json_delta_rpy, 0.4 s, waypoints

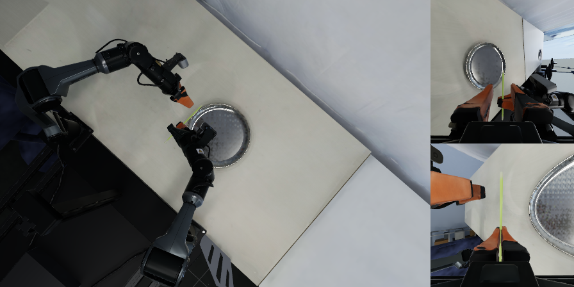R 290 -45 173, 28 73 -63, 6 -66 -75, 4. L 365 -12 217, 4 -77 -64, -18 -64 75, 36. Camera 269 -214 1057, 6 5 -100, 65 -76 0

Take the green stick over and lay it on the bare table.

{"right": {"grip": 0.00}, "left": {"position": {"x": -0.6, "y": -38.4, "z": -28.4}, "rotation": {"roll": -0.2, "pitch": 0.2, "yaw": 0.1}, "grip": 0.24}}
